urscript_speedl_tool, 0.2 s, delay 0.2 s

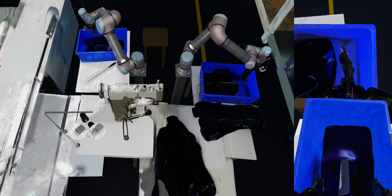R -536 1825 1733, 29 96 2, 6 0 -100, 87. L 1008 1760 1193, 0 100 0, 99 0 -11, 9. Camera 2087, 0 89 45, 100 -1 0

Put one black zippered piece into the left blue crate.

speedl(in_tool([0.000, 0.000, 0.000, 0.00, 0.00, 0.00]), a=5) # right
rq_move(0) # right
speedl(in_tool([-0.002, -0.262, 0.060, 0.00, 0.00, 0.00]), a=5) # left
rq_move(254) # left
